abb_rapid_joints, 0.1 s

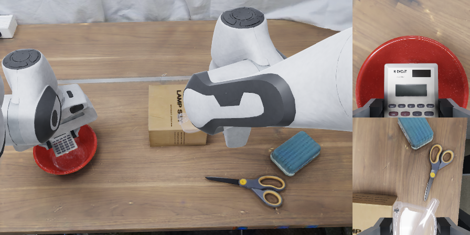R joints 24 5 -4 -135 0 140 150, 476 -82 201, 0 0 -100, -100 -8 0, 43. L joints 19 20 -11 -135 9 154 19, 508 308 91, -1 -1 -100, 45 -90 0, 54. Camera 11 43 874, 57 -2 -82, -4 -100 0
T_ROB_R: MoveAbsJ [24.0,4.6,-4.2,-135.3,0.3,139.7,149.6], vmax, fine, tool0;
T_ROB_R: g_MoveTo 43.5;
T_ROB_L: MoveAbsJ [19.2,20.4,-11.4,-134.6,8.6,154.0,19.2], vmax, fine, tool0;
T_ROB_L: g_MoveTo 54.0;

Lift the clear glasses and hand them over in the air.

T_ROB_R: g_MoveTo 36.8;
T_ROB_L: MoveAbsJ [17.4,25.5,-9.4,-133.3,10.4,157.9,17.7], vmax, fine, tool0;
T_ROB_L: g_MoveTo 47.2;
